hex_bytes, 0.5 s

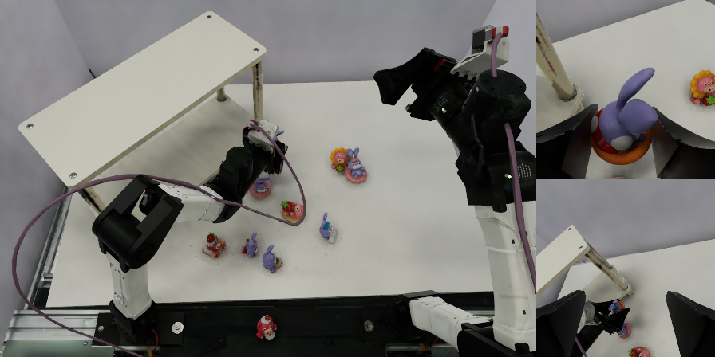R 231 495 492, -26 12 96, 87 46 18, 83. L 15 815 592, 49 8 87, 87 0 -50, 53. Camera 952, 0 86 51, 100 0 0

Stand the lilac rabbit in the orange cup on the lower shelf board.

80080080080080080000070C2BE54EA4379C7D9D92
